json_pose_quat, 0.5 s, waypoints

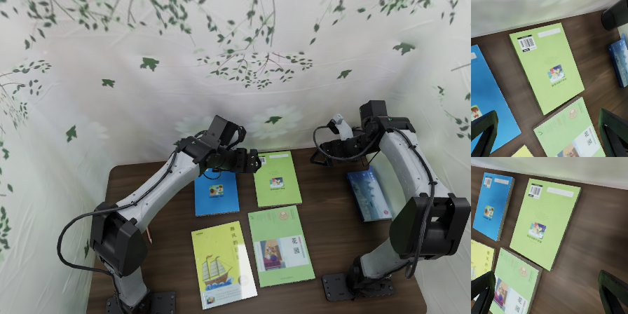R 343 -269 184, 26 53 -81, 33 -83 -44, 98. L 344 -19 189, 27 -53 -81, -35 -83 43, 98. Camera -87 30 919, 53 -3 -85, -9 -100 -2
{"right": {"position": [0.343, -0.269, 0.184], "rotation": [0.257, -0.942, -0.128, -0.173], "gripper": 0.098}, "left": {"position": [0.344, -0.019, 0.189], "rotation": [0.254, 0.940, -0.140, 0.179], "gripper": 0.098}}

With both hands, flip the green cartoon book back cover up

{"right": {"position": [0.346, -0.268, 0.188], "rotation": [0.259, -0.939, -0.133, -0.181]}, "left": {"position": [0.344, -0.017, 0.187], "rotation": [0.252, 0.941, -0.138, 0.177]}}
